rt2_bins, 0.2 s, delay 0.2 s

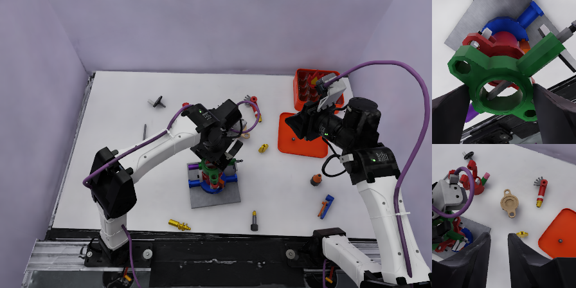R 286 -192 339, 78 54 -31, 52 -84 -15, 18. L 251 19 159, 21 -17 -96, -61 -79 0, 68. Camera -166 15 965, 51 0 -86, 0 -100 0

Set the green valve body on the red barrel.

0 128 128 128 128 128 128 202 128 128 128 127 127 128 178
